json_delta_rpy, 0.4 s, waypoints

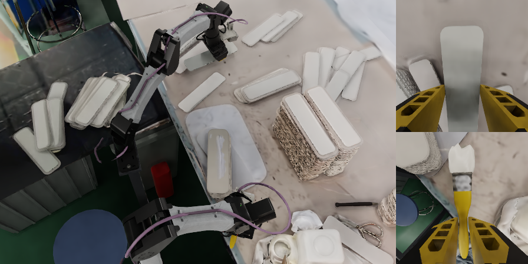R 294 -174 69, 14 22 -97, 85 -52 1, 16. L 443 551 54, 21 11 -97, 25 -97 -6, 58. Camera 83 -496 1225, 13 50 -85, 97 -26 0

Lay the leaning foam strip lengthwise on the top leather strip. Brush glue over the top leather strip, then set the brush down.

{"right": {"position": {"x": -5.8, "y": 70.1, "z": 18.2}, "rotation": {"roll": -3.1, "pitch": 2.9, "yaw": -0.2}, "grip": 0.12}, "left": {"position": {"x": -28.8, "y": -24.1, "z": 24.2}, "rotation": {"roll": -1.5, "pitch": 1.1, "yaw": -2.1}, "grip": 0.56}}
